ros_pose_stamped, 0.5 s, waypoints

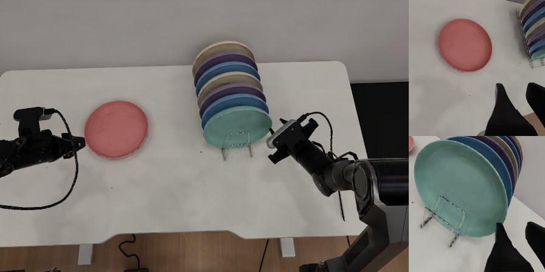R 373 -237 173, 80 31 -52, 54 -76 37, 31. L 311 264 261, 47 -38 -80, -12 -92 37, 31. Camera -9 -33 994, 41 -1 -91, -4 -100 -1
right_pose: {position: {x: 0.3733, y: -0.2370, z: 0.1727}, orientation: {x: 0.798, y: 0.349, z: 0.491, w: 0.018}}
right_gripper: {position: 0.0307}
left_pose: {position: {x: 0.3107, y: 0.2642, z: 0.2613}, orientation: {x: 0.948, y: -0.009, z: 0.247, w: 0.199}}
left_gripper: {position: 0.0308}

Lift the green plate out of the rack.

right_pose: {position: {x: 0.3790, y: -0.2351, z: 0.1742}, orientation: {x: 0.791, y: 0.353, z: 0.500, w: 0.017}}
right_gripper: {position: 0.0303}
left_pose: {position: {x: 0.3145, y: 0.2631, z: 0.2615}, orientation: {x: 0.947, y: -0.008, z: 0.249, w: 0.202}}
left_gripper: {position: 0.0299}
